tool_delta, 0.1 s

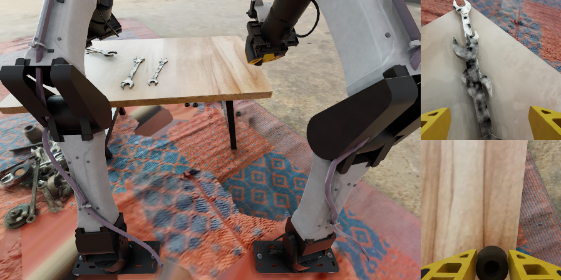R 126 215 473, -11 86 49, 97 0 23, 23. L -339 209 590, -55 62 56, 64 -11 76, 63. Camera 554, 1 75 66, 100 -1 0

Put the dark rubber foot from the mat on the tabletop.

R504491501501500499477 L503497496498499500501
